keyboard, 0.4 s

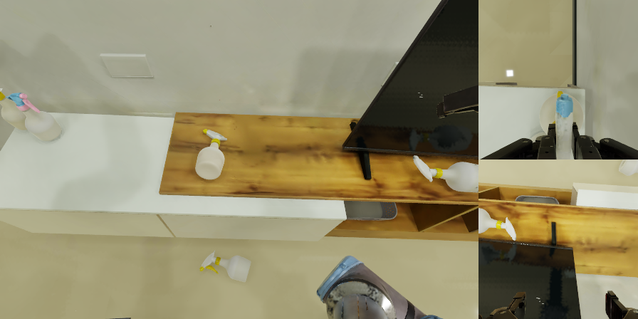R 409 328 313, 1 87 49, -100 3 -3, 88. L -776 573 607, 0 100 2, 2 -2 100, 19. Camera 1187, 2 85 53, 100 -2 0

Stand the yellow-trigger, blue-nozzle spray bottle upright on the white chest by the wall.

L> d1 f3 s1 x19
